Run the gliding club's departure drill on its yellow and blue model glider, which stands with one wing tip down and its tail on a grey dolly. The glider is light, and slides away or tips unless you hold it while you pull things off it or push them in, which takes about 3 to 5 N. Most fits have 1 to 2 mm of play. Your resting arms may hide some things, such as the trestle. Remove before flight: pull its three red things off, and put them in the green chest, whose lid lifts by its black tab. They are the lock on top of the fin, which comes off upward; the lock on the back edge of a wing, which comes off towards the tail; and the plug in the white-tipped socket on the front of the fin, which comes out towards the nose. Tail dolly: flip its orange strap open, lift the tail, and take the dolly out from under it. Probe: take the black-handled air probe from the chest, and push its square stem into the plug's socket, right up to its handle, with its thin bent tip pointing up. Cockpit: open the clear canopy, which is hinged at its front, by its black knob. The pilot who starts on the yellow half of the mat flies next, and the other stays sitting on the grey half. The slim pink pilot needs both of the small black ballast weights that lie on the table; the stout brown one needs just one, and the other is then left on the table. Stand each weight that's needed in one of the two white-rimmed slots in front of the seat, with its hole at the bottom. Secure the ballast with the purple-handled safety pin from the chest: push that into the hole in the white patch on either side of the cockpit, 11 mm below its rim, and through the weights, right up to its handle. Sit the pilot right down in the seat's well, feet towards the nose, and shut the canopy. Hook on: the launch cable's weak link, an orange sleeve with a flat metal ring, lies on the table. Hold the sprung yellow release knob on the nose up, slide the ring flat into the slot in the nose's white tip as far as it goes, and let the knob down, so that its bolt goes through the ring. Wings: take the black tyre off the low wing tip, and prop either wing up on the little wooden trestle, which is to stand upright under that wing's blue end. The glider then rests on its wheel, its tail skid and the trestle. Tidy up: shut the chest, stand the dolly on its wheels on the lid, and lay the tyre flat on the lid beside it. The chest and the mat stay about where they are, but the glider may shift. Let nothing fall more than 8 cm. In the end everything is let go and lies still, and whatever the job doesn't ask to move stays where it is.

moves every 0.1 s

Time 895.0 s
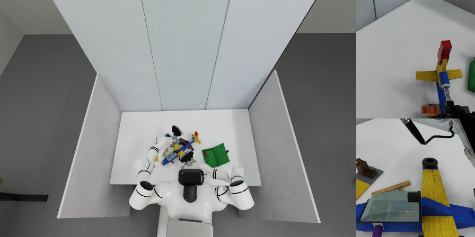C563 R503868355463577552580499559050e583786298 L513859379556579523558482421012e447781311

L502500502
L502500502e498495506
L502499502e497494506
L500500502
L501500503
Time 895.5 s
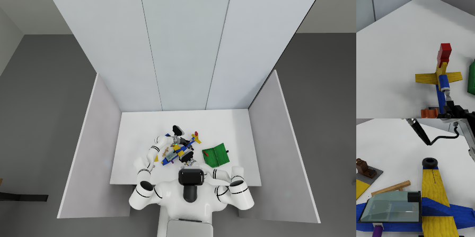C563 R503868355463577552580499559050e583786298 L514859380557579523558481421012e447780313

L501500502
L502500502
L502500501
L502500501
hold
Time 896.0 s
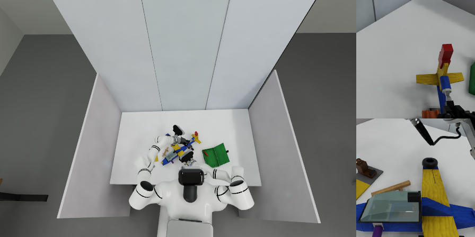C563 R503868355463577552580499559050e583786298 L515859380556579523558482421012e448779314

Le498497503
Le497497503
hold
hold
hold
L501499501
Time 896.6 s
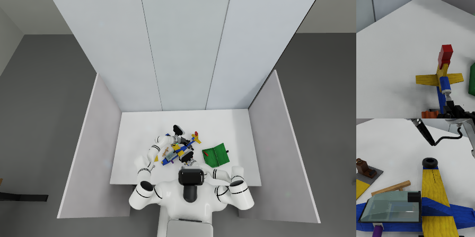C563 R503868355463577552580499559050e583786298 L515859380557579523558482421012e447779314

L502499502
L503500503
L503500503
L504499502
L504499502
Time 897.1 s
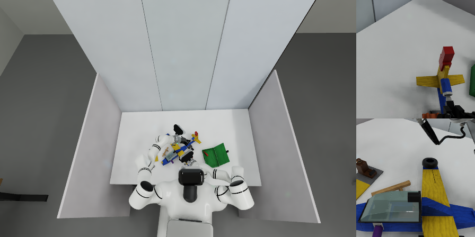C563 R503868355463577552580499559050e583786298 L516859381556579523558481421012e449778315

L504500503
L504499503
L504499503
L504499503e501494506
L504499503e501494506
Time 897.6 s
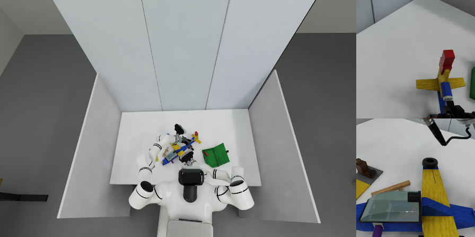C563 R503868355463577552581499559050e583786298 L518859382557579523558481421012e450777317

L502499503
L502499503
L502499502
L501499502
L501500502
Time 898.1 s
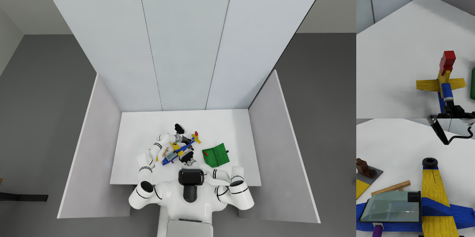C563 R503868355463577552580499559050e583786298 L518859383556579523558482421012e450776318

L501499501
L501499501
hold
hold
hold
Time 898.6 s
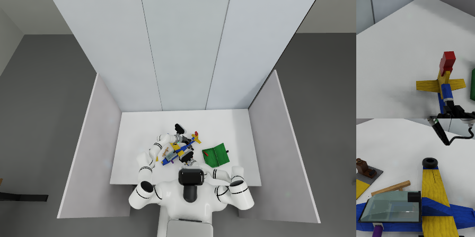C563 R503868355463577552580499559050e583786298 L518859383557579523558481421012e450776318

L500500501500500500514
L500500501500500500513
L500500499500500500509
L499502498
L499502499
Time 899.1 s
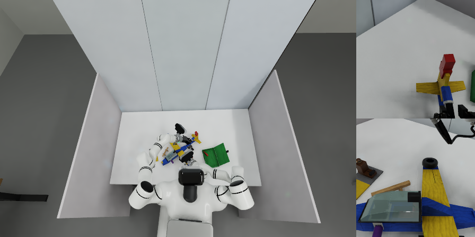C563 R503868355463577552580499559050e583786298 L518859383557579523558482421024e450776318

L499501499
hold
R500500500500500500514
R500500500500500500513
R500500500500500500511
